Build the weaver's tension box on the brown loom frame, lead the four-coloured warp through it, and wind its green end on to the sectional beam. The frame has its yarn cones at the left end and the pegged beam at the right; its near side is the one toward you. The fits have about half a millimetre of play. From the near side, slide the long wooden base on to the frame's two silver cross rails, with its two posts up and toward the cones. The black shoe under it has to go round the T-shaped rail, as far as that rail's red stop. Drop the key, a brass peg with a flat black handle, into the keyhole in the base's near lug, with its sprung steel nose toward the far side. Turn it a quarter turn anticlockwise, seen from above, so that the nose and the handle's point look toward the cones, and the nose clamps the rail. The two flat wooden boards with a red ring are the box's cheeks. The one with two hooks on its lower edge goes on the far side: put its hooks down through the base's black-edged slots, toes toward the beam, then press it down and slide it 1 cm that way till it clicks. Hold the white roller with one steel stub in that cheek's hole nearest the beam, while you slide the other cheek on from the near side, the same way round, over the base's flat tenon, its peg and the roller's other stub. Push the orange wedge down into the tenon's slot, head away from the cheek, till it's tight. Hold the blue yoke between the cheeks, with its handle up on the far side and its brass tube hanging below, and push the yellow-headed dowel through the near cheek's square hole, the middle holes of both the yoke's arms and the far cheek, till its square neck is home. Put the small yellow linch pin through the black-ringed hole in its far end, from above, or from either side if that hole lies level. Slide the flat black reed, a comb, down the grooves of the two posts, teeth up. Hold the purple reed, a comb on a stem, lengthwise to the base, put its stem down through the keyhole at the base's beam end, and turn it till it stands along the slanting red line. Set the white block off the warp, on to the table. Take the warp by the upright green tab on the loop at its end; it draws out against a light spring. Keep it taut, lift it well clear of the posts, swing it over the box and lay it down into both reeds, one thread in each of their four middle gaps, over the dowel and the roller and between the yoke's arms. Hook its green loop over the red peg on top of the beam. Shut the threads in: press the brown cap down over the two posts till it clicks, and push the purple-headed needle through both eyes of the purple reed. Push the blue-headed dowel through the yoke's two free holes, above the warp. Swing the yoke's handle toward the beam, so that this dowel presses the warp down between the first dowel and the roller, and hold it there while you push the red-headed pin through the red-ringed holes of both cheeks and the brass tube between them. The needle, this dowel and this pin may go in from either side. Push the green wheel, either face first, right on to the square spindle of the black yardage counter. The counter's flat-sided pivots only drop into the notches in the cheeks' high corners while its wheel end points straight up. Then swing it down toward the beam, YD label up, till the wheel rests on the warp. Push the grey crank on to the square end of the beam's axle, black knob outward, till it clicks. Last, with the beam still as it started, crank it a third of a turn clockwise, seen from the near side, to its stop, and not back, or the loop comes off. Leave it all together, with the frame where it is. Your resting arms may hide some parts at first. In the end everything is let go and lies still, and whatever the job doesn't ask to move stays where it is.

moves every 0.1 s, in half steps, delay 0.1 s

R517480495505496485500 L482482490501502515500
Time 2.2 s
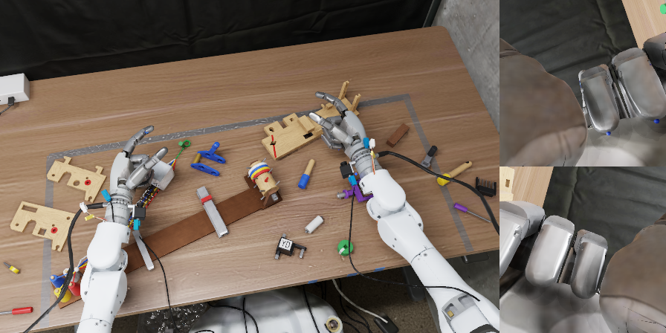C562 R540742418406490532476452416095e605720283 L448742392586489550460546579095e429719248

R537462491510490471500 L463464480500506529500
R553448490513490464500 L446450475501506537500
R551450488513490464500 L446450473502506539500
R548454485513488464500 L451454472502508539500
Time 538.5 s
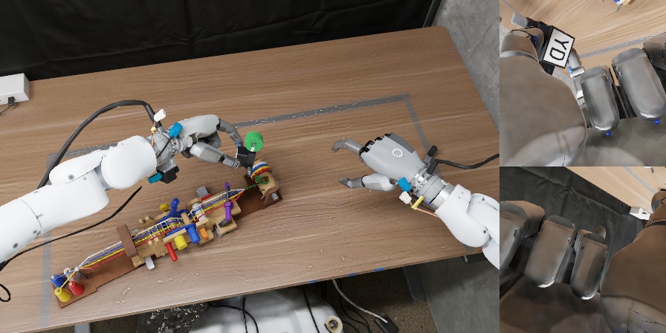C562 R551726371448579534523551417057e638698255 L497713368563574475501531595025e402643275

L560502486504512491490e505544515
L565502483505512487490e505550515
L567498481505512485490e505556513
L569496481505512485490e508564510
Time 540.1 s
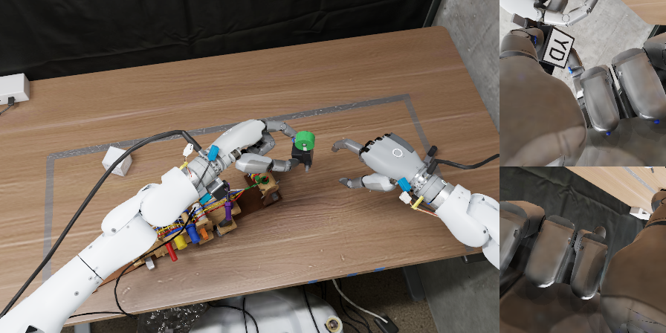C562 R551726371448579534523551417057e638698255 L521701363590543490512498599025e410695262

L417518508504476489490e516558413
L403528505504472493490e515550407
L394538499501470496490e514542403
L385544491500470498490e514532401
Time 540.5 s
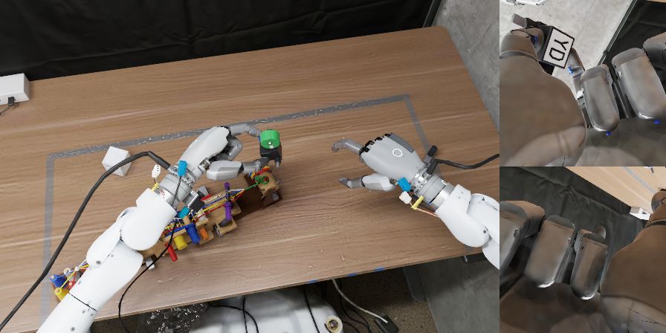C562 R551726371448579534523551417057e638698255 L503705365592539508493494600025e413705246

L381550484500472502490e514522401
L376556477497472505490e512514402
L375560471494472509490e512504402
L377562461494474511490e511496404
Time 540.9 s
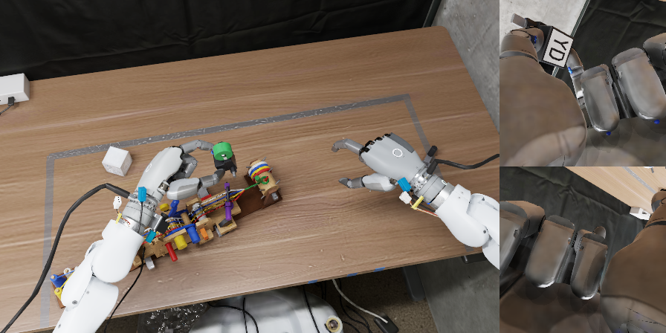C562 R551726371448579534523551417057e638698255 L479715362587542526474494597025e415708228

L383558454493476513490e510490410
L390556451493478515490e509484416
L396552448493480515490e508480422
L407546446493482515490e508478430
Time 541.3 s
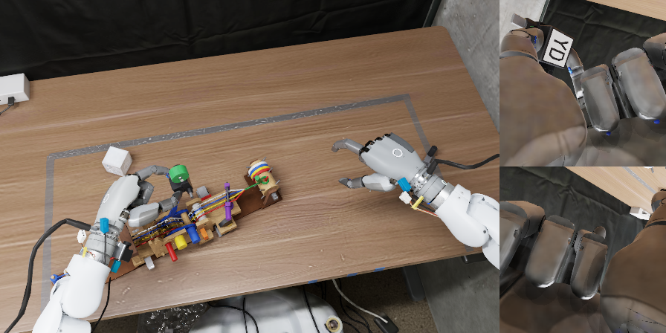C562 R551726371448579534523551417057e638698255 L457725353578552536461494592025e417706212

L414542450493484515490e506476438
L428534453493488513490e506476448
L439528457494490511490e505478456
L450524465494492509490e503482464
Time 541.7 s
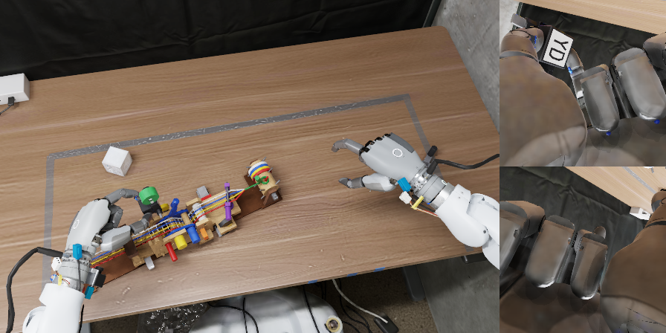C562 R551726371448579534523551417057e638698255 L442731345569560541453494588025e418702202

L465516472494494507490e503486474
L481510484497496505490e501490484
L494506491e502496492
L501502496
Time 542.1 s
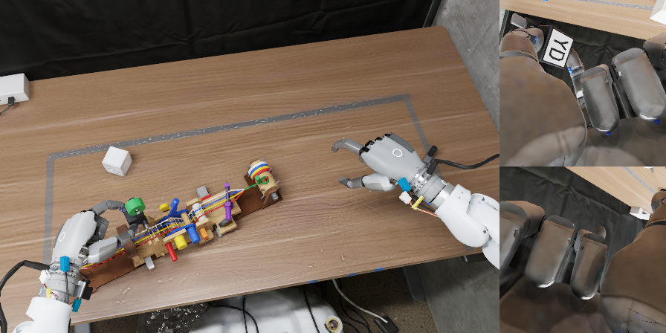C562 R551726371448579534523551417057e638698255 L437733341565563542450494587025e418700198

hold
hold
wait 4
R473504491495498503500 L500520500
R447510481491496504500 L500540498
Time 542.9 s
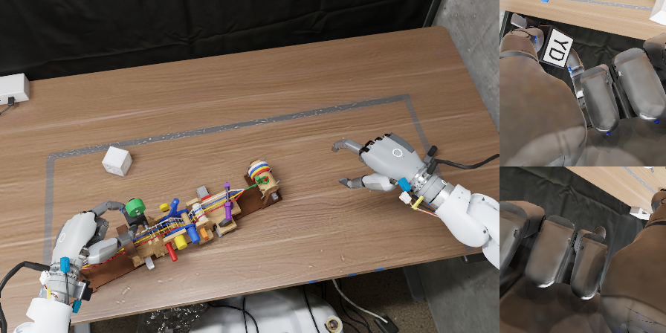C562 R550727371448579533523550417057e638699256 L438734341565564542451494587025e419701198

R428510473489494504521 L502550498
R424508472487494503521 L502548500
R429506475489494504509 L502542502
R429506475491494504500 L502536502
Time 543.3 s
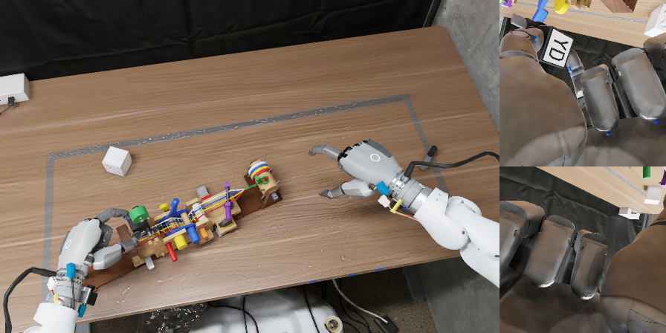C562 R537729366445580525524543413077e636702258 L438744341565564541450494587025e420703200

R428508475489494506500 L502532502
R424508472489492506500 L502532502
R451502482493494503500 L502520502
R450502484493496503500 L502508500
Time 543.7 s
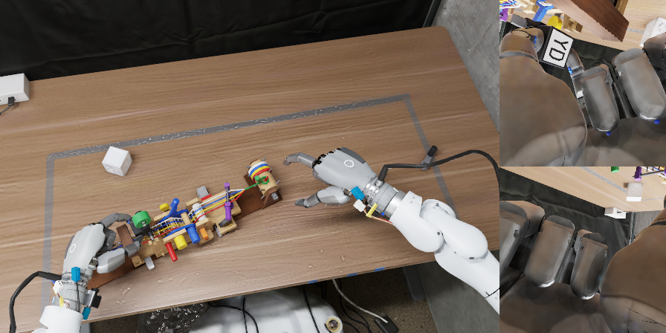C562 R525731362442580516527538411077e632706261 L438750341565564541450495587025e420705201

R440506482491496504500
R426508473489494506500
R453502482493496503500
R453500482493496503500
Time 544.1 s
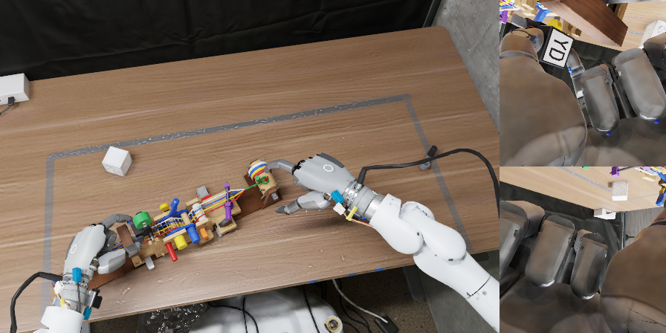C562 R514733358440579510528532409077e628711264 L438750341565564541450494587025e421705202

R440506482491496502500
R426508473489494504500
R451502482493494505500
R452500484493496505500
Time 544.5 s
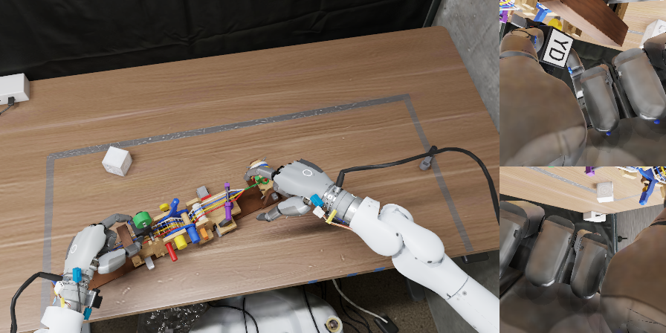C562 R503735354438579503530527408077e622715266 L438750341565563542450494587025e421705202

R442506482491496502500
R426508473489494504500
R451502482493496503500
R454504485493496503500
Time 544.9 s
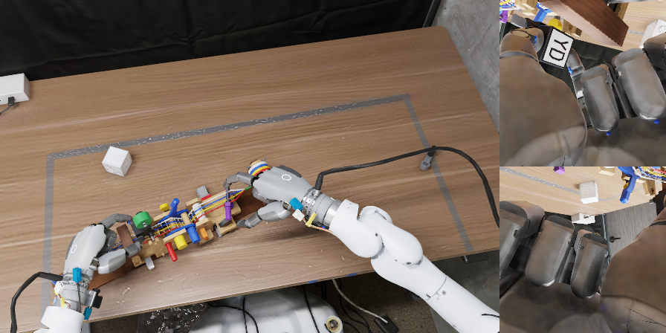C562 R492736351437578496532521408077e616719269 L438750341565563542450494587025e421705202

R442508482491496504500
R428510475489494506500
R455506483493496503500
R456504485493496503500
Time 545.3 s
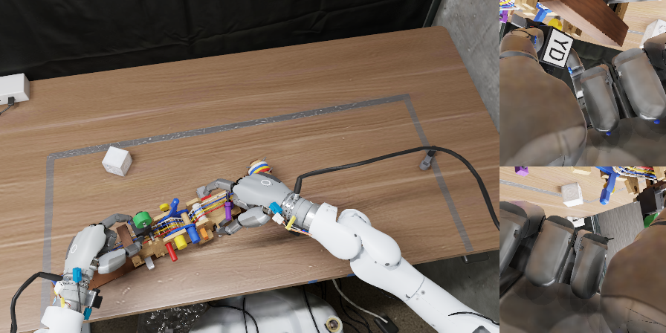C562 R482738347435575490534516407077e609723271 L438750341565563542450494587025e421705202

R450506486491496502500
R447506481491496502500
R456504485493498503500
R475502491
